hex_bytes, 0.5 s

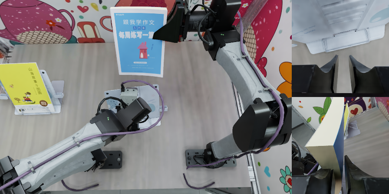R 24 453 374, -100 0 1, 1 44 90, 14. L -60 721 160, 10 89 45, 99 -8 -6, 20. Camera 810, -1 94 35, 100 1 0

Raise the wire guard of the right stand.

800800800800800800FFF76297891185D8AE65EC52
